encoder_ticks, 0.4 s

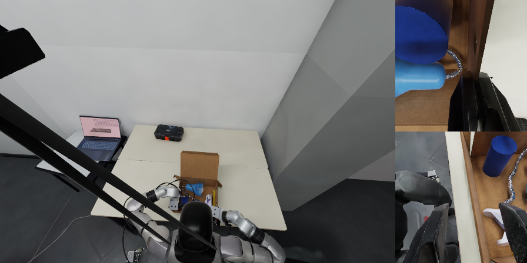R joints 0 -73 2 -58 46 37 34, 155 -54 129, 15 79 -59, 99 -15 6, 49. L joints -72 68 -63 -19 36 -31 -70, 283 126 89, 35 0 -94, 4 100 1, 2. Camera -79 -15 1034, 69 4 -72, 5 -100 0
2052,1214,2067,1385,2570,2463,2435,49,1232,2821,1331,1832,2457,1693,1249,2

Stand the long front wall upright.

1801,1216,2207,1380,2705,2625,2375,50,1232,2821,1331,1832,2457,1693,1249,0
